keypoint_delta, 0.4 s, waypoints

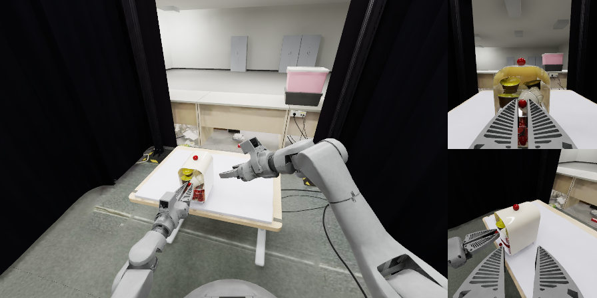R 18 442 587, -54 59 60, 74 0 67, 64. L -158 549 623, 23 4 97, 97 0 -23, 16. Base. Camera 684, 0 50 87, 100 0 0

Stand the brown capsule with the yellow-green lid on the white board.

R494501499497501494502500501 L499500497494500501502500498 B500500500
